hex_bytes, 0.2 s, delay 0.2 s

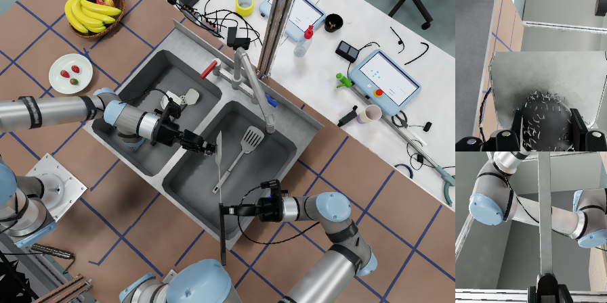R -16 685 -55, -98 -19 -1, -19 98 -4, 20. L -57 686 130, 93 16 -33, 19 -98 4, 40. Camera 976, -1 98 18, 100 1 0

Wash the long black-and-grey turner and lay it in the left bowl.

800800800800800800FF2790803829800800800FFF
